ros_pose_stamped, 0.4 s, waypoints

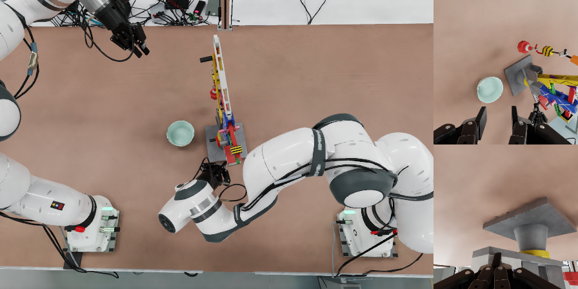R 180 10 108, 68 -45 -57, 54 84 -2, 0. L 500 293 364, -27 -48 -84, -17 -83 53, 36. Camera -124 9 1060, 38 3 -93, 2 -100 -3
right_pose: {position: {x: 0.1797, y: 0.0096, z: 0.1075}, orientation: {x: 0.244, y: 0.853, z: -0.138, w: 0.440}}
right_gripper: {position: 0.0000}
left_pose: {position: {x: 0.5000, y: 0.2929, z: 0.3636}, orientation: {x: 0.951, y: -0.118, z: -0.109, w: 0.265}}
left_gripper: {position: 0.0358}

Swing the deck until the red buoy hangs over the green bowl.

right_pose: {position: {x: 0.1894, y: -0.0209, z: 0.1168}, orientation: {x: 0.161, y: 0.871, z: -0.083, w: 0.456}}
right_gripper: {position: 0.0001}
left_gripper: {position: 0.0362}
